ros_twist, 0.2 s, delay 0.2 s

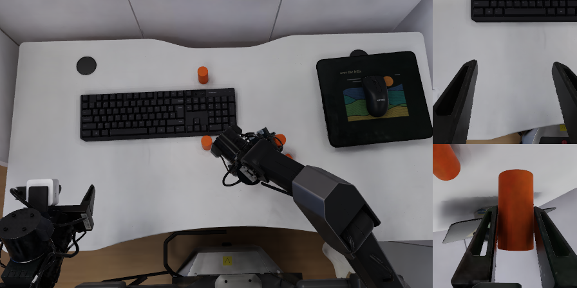R 385 -98 91, 50 -42 -76, 83 50 26, 29. L 251 331 260, 73 1 -68, 1 -100 0, 59. Camera 196 53 945, 21 0 -98, -1 -100 0

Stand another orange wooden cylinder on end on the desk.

right_twist: {linear: {x: 0.014, y: -0.065, z: -0.099}, angular: {x: -0.35, y: 0.23, z: 0.17}}
right_gripper: {position: 0.014}
left_twist: {linear: {x: 0.000, y: 0.000, z: 0.000}, angular: {x: 0.00, y: 0.00, z: 0.00}}
left_gripper: {position: 0.060}
